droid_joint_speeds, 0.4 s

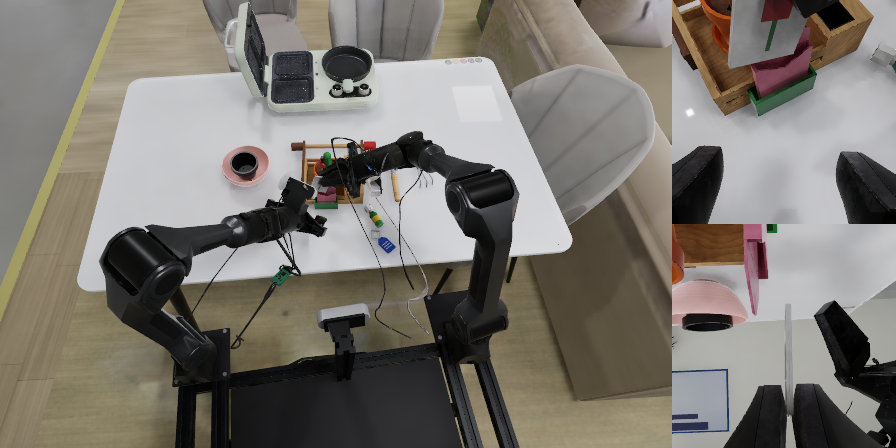R joints 16 112 -74 77 63 64, 364 -5 146, 3 90 -43, -100 5 4, 2. L joints -41 92 -45 49 9 -54, 302 43 84, 55 -35 -76, -57 -82 -3, 62. Camera -188 3 885, 50 -3 -87, -7 -100 -1

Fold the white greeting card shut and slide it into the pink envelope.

[-0.02, 0.07, -0.13, -0.04, 0.03, 0.06, 1.00, 0.00, 0.00, 0.00, 0.00, 0.00, 0.00, 0.26]
